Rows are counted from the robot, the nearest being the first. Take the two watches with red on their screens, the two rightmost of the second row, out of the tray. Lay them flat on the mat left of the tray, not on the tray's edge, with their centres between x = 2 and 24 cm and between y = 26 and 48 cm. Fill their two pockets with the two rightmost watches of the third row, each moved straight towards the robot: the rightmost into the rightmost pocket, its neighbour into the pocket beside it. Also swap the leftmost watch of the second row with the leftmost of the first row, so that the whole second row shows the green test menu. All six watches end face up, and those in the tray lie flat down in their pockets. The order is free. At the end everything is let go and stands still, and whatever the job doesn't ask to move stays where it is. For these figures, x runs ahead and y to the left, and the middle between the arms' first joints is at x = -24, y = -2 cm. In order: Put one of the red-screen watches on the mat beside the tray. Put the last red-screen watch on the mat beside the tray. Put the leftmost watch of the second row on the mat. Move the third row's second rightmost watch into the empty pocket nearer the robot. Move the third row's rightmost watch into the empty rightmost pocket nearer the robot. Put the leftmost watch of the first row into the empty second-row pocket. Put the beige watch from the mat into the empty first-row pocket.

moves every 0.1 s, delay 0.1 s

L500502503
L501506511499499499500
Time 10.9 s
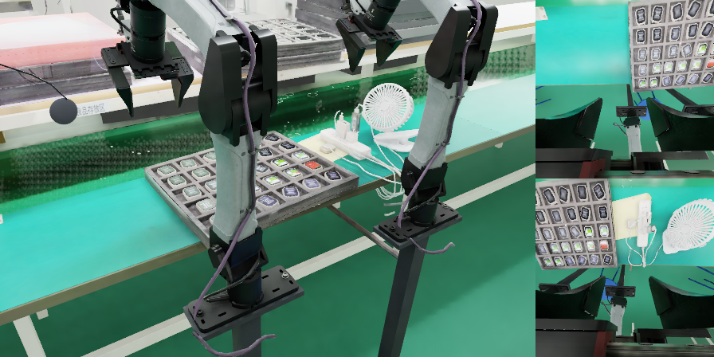C530 R559571515474589538582500557087 L445572441476589538585501553087

L503513524497499499500
L507522540495498499500
L511531554495496500500
L518538563495493501500
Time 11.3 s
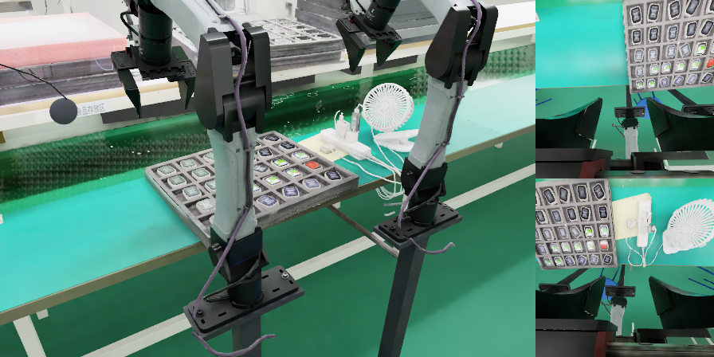C530 R559571515474589538582500557087 L448576449478591534586502550087

L527543569495491503500
L538548574497489506500
L550553574499489509500
L561556570501488511500
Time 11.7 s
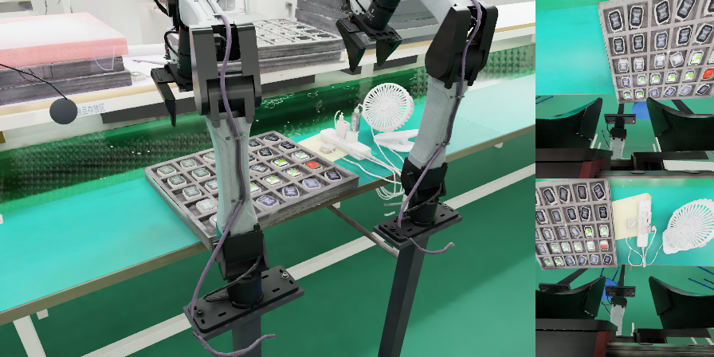C530 R559571515474589538582500557087 L460591471477594526587507550087

L569557564504488513500
L574557555508488513500
L576556543510489513500
L573552532513490512500
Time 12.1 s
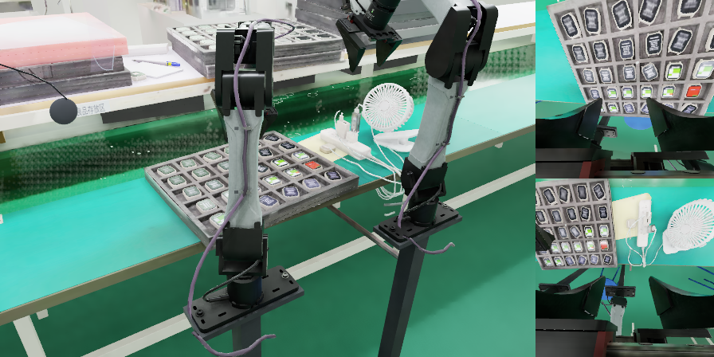C530 R559571515474589538582500557087 L487611490467591525585517550087

L566546524514491511500
L556539516514491510500
L542530512512492508500
L524520508510493506500
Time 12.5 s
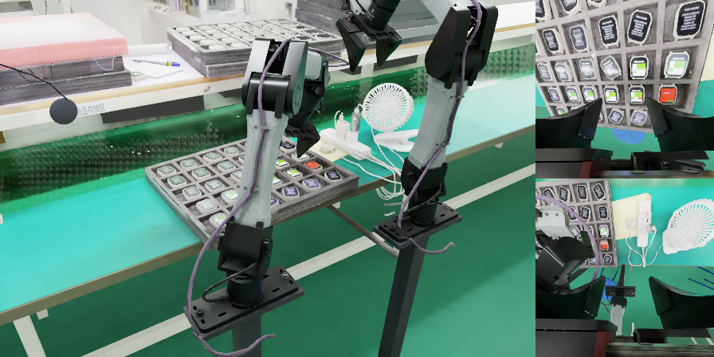C530 R559571515474589538582500557087 L511626496458585532582520554087

L507510505507494505500
L497504503504495504500
L494503502502496504500
L493504501501497504500
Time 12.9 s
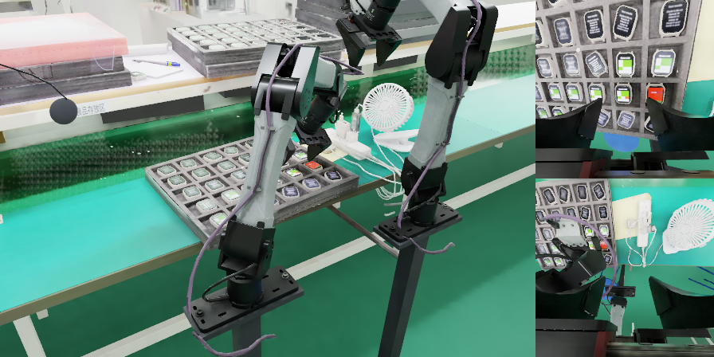C530 R559571515474589538582500557087 L517629497456582537580518557087

L494504500500497504500
L494504500500497504500
L495504499499498503500
L496502499
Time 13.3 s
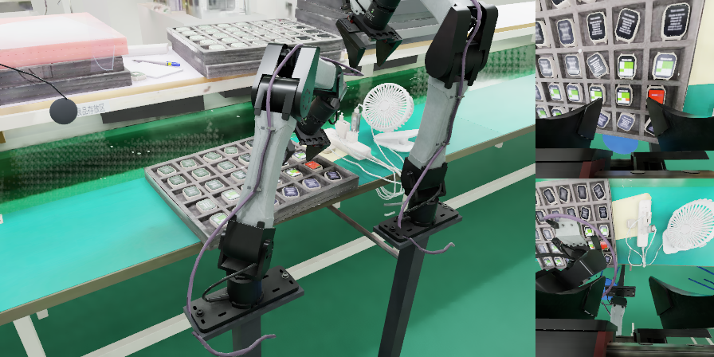C530 R559571515474589538582500557087 L516629498454581537578518559087

L498500499
hold
hold
hold
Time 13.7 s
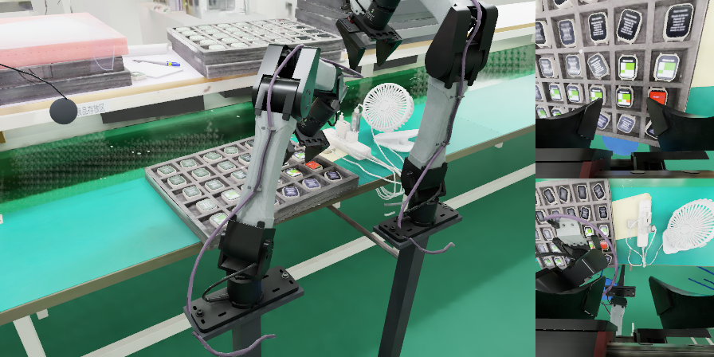C530 R559571515474589538582500557087 L515630498452580536578519560087

L499501499499501500463
L497504497498502499463
L496511499499502500477
L496518501500502500500
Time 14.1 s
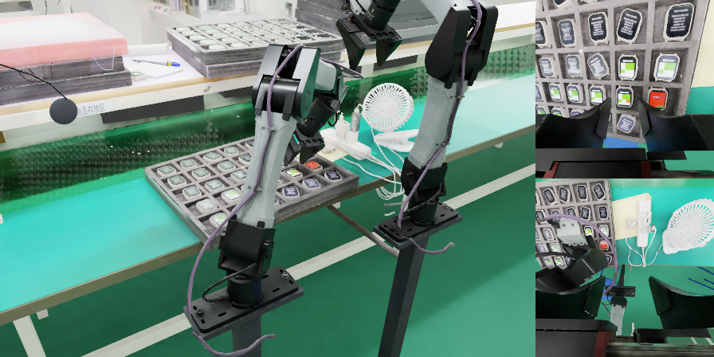C530 R559571515474589538582500557087 L515630497452580536578520560051

L497523502502502500500
L499524505504502500500
L501518504503502500500
L503510503503502500500
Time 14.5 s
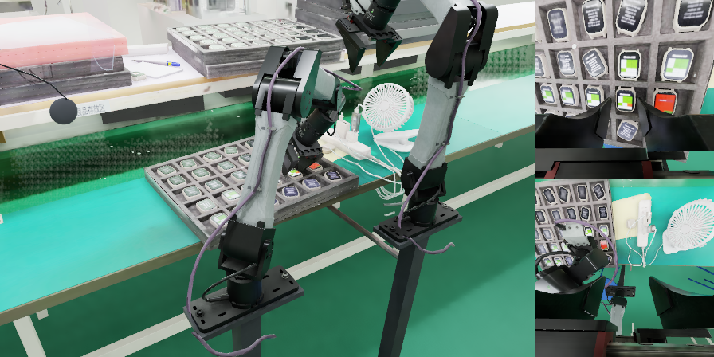C530 R559571515474589538582500557087 L514636496452580536578521559051

L502507503
L502507503
L515503510508502498483
L526499516514503498483
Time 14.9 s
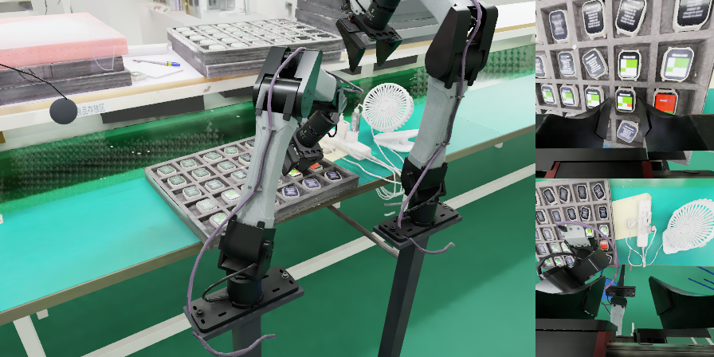C530 R559571515474589538582500557087 L514636496450578537578522559048

L526499517514503497487
L522498515512502497500
L518496512510501497500
L514495511508501497500
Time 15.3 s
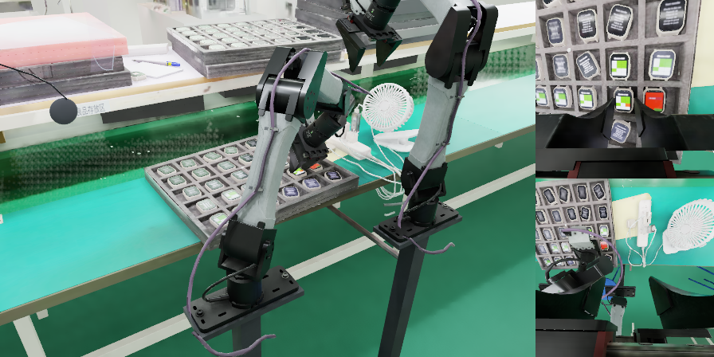C530 R559571515474589538582500557087 L518636499450574544579518559038

L514495510507501496506
L509499507503500493514
L504503504499500491508
L505503504500500491505
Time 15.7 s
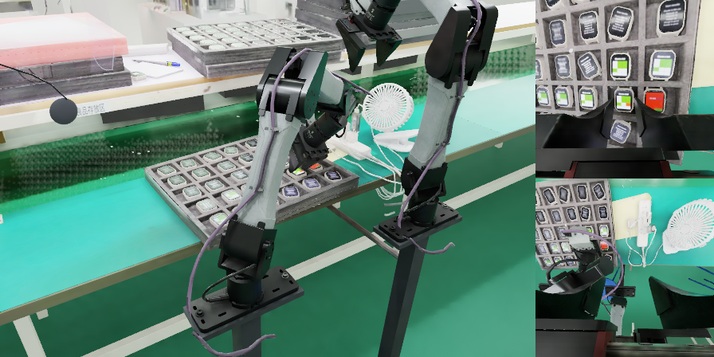C530 R559571515474589538582500557087 L518635498448573544578520559043

L506505504498500488500
L504507502496500488500
L503507500495500489500
L503505500496501491500
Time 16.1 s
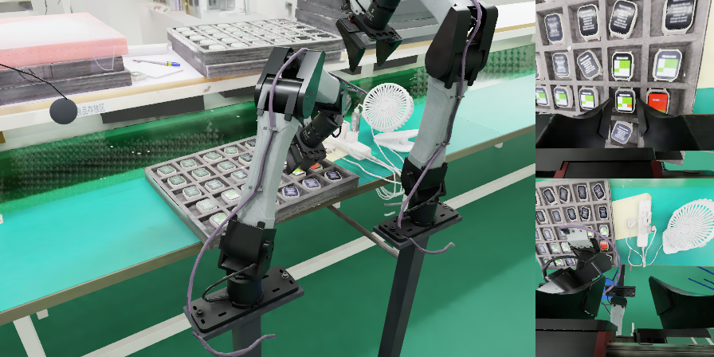C530 R559571515474589538582500557087 L517637498451577541578518560045

L502506499496501491500
L501507498495501491500
L500508497495501491500
L501507497495501491500
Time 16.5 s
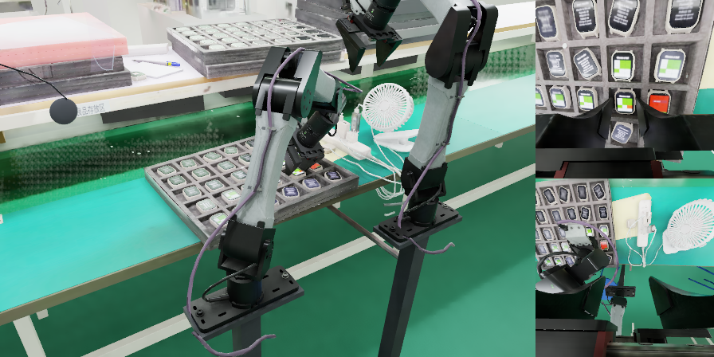C530 R559571515474589538582500557087 L516638498455581539578515560045

L501506498495501492500
L502504498496501493500
L502503498496502494500
L502503498497502495482
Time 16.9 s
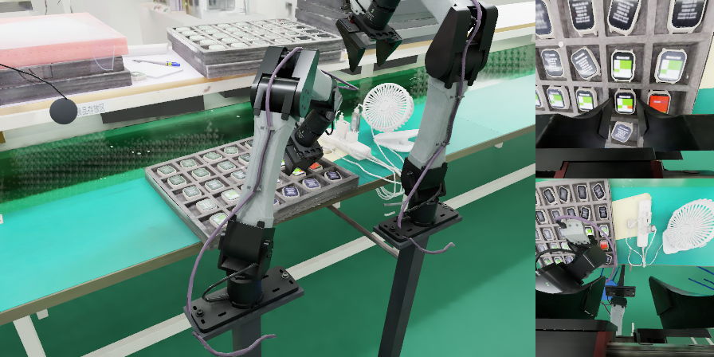C530 R559571515474589538582500557087 L516638498458583537579513560045

L502503499497502496482
L502502499498502496488
L502502499498502497489
L501502499498502497489
L502502499498502497490
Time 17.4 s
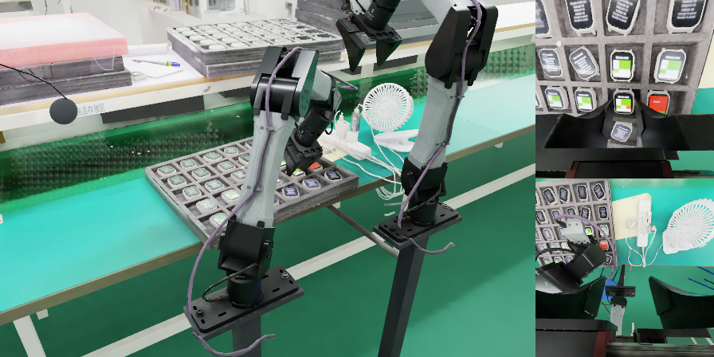C530 R559571515474589538582500557087 L516638498459584537579512560039

L502502498498501497490
L501502498498501497490
L501502498498501497490
L502502499498501497490
L501502498
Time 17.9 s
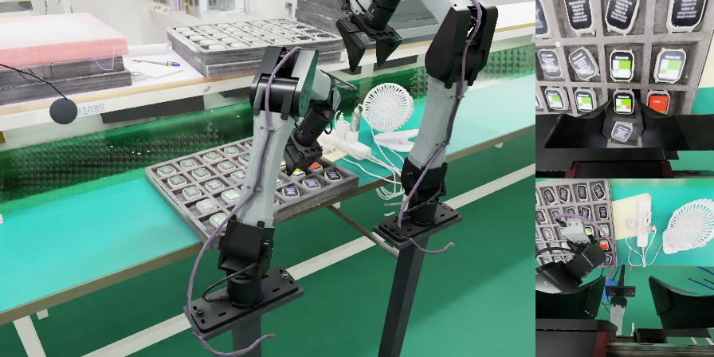C530 R559571515474589538582500557087 L516638498460584536579512560039

L502502499
L502502499
L502502499
R507506505500500500460 L503487501503501497490
R514513511499500499460 L504472503506501495490
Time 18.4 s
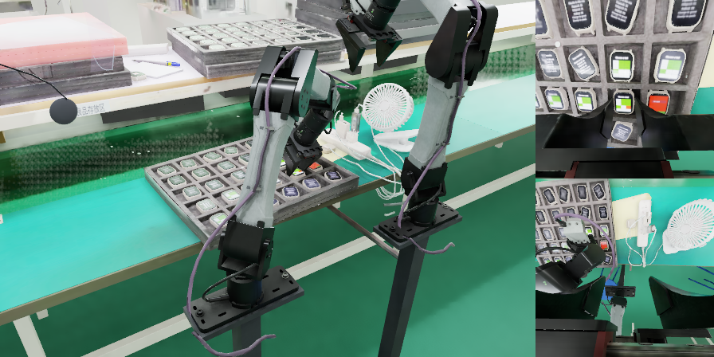C530 R559571515474589538582500557079 L516638498460584536579512560039

R513512510499500499475 L504472503506501495490
R515513513 L504461504509501494490
R515515516500498500500 L503451504512501494490
R519520518 L499444502514501495490
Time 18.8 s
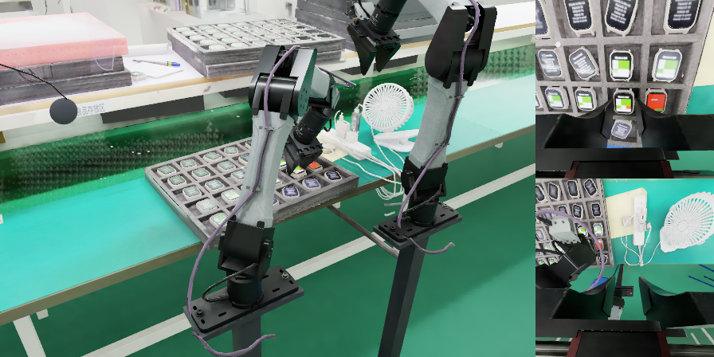C530 R564575518476590536584500555047 L517635499463585538580508560039

R520520520500498500500 L494443499514501495490
R519521521 L484455492511500497490
R518521522500497500500 L477466488509500499490
R519521521 L473477486507501501490
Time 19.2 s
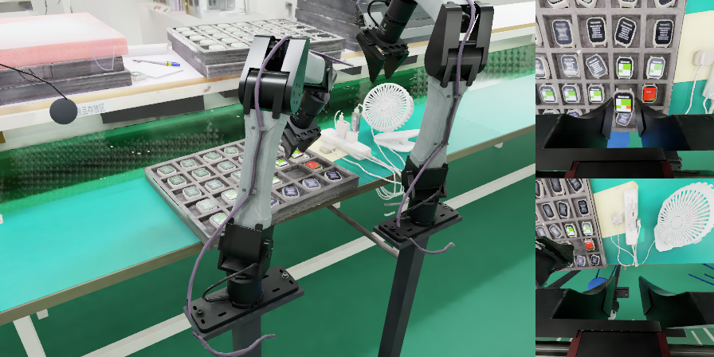C530 R571582523478591535585500553047 L514624497465582545579501561039

R519521521500497500500 L472481487507501501490
R512515515 L470481487507502502490
R505509510 L467480486508502502490
R499504505501497501500 L465479486509502503490
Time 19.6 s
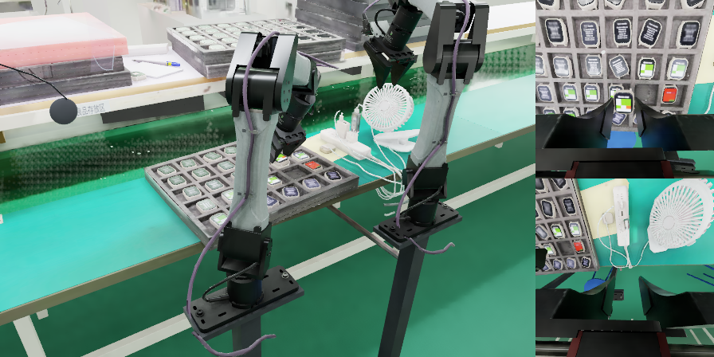C530 R577587528479591535585499553047 L503623489462582543579504562039

R499503503 L476480493509502502490
R499503501 L477481494509502502490
R499504501 L474483492508503502490
R500503500 L466484485508502503490
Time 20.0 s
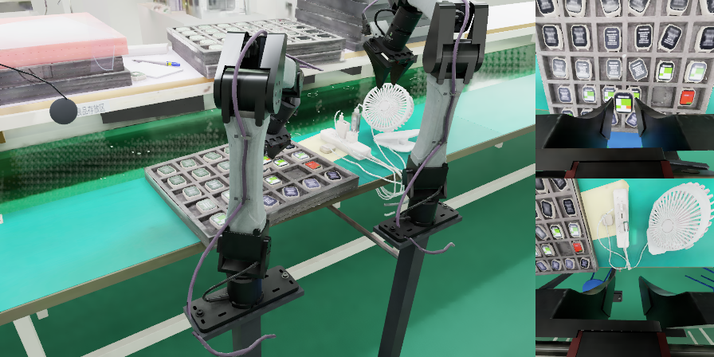C530 R577587529478591535584499555047 L494622484460581543578506562039

L474482491508502502490
L476482493509503502490
L475484493509504503490
L467487486508503503490
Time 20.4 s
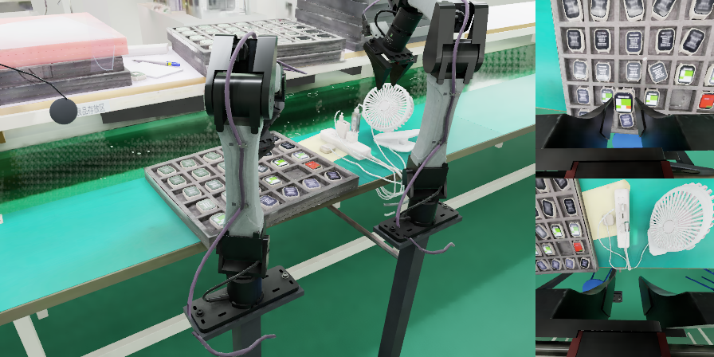C530 R577588529477591535583499556047 L484621477457579543578508562039

L476485492508503503490
L477483494508504503490
L475485494508504504490
L467487487508504504490
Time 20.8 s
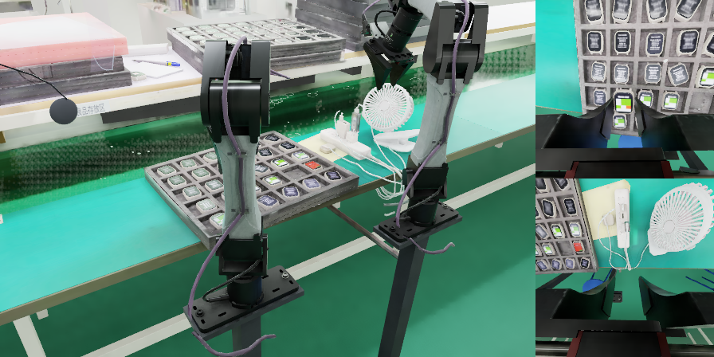C530 R577588529477591535583500556047 L474621471455578542577511563039

L474486492508503504490
L476485494509504504490
L474485495509505504490
L467487489508505505490
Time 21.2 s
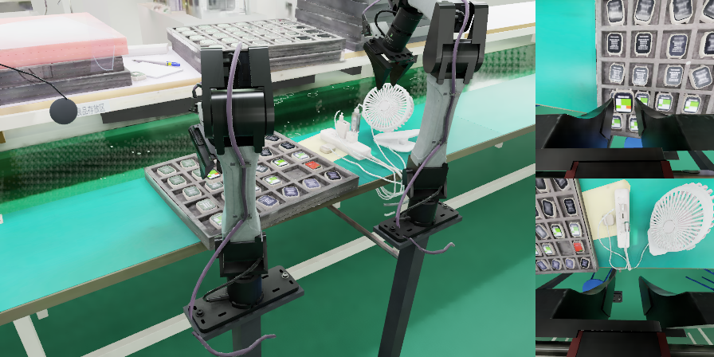C530 R577588529477591535583500556047 L464621465452577542576513563039

L474485494508504505490
L476485497509506505490
L474485496509506506490
L466486490509505506490
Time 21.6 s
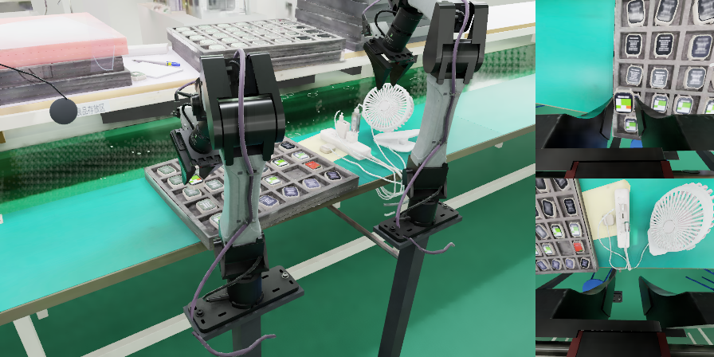C530 R577588529477591535583500556047 L454621458451577541576515563039

L474485496509505506490
L475484498509506507490
L472484497509507507490
L465484492509506508490
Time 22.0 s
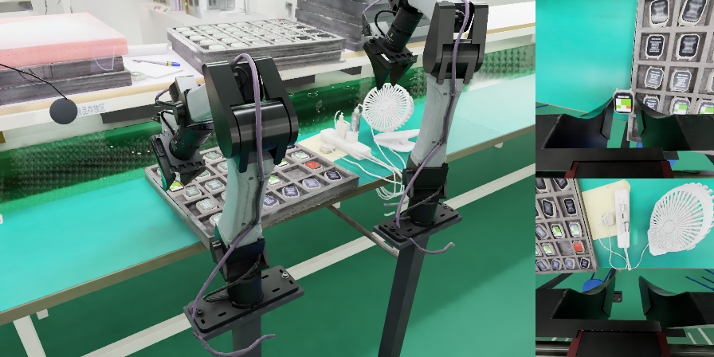C530 R577588529477591535583500556047 L445622452449576541575516564039

L472483496508505508490
L474483499508507509490
L471483498509508509490
L463484492509507510490
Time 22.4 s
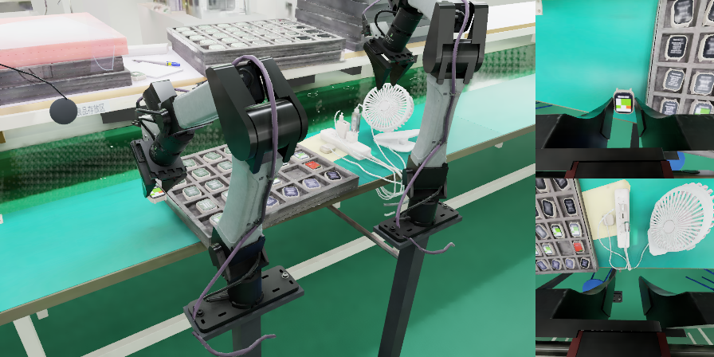C530 R577588529477591535583500556047 L436622446448575541575517564039

L471484497508506510490
L475483502508508510490
L475484503507508510490
L470490498506506508490
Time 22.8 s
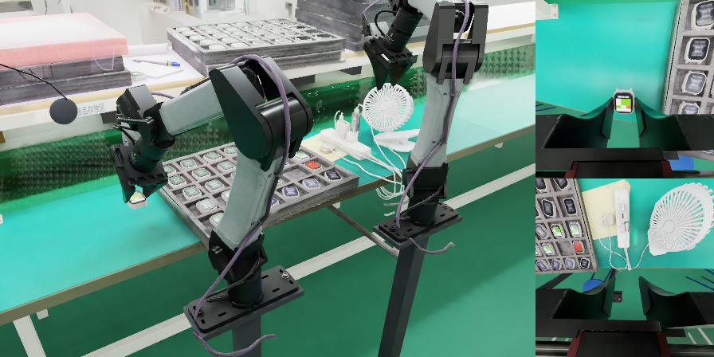C530 R577588529477591535583500556047 L427621440445573542574519564039

L468496496504505507490
L476504502503506504490
L483505507503507503490
L487503511503507503490
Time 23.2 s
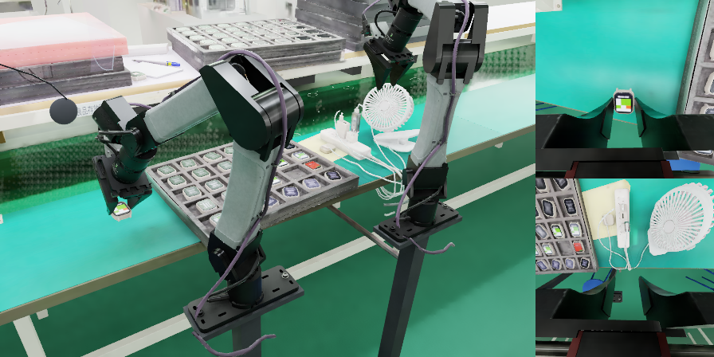C530 R577588529477591535583500556047 L420626434447575540575519564039

L489496512505506505490
L490494512505505505490
L490493512505504505490
L491496512504503504490
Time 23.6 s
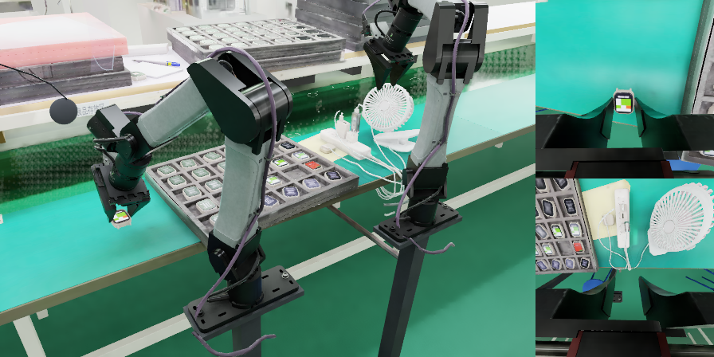C530 R577588529477591535583500556047 L420630434451578540577517562039

L491496511504503504490
L491495511504503504490
L490494512505503505490
L490494512505503504490
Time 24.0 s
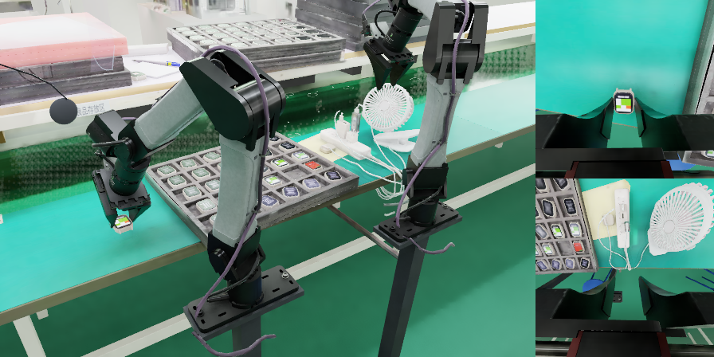C530 R577588529477591535583500556047 L420633434454580538578516561039

L490491512505503505490
L490489512505503506490
L489486512506503507490
L489486512506503507490
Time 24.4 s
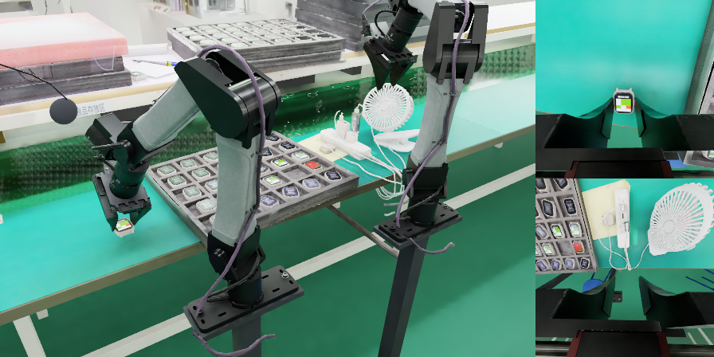C530 R577588529477591535583500556047 L420635434455581537578515561039

L489486512506502507490
L490486512506502507490
L491487511505502506490
L493489509504502505490
L496491506503502503490
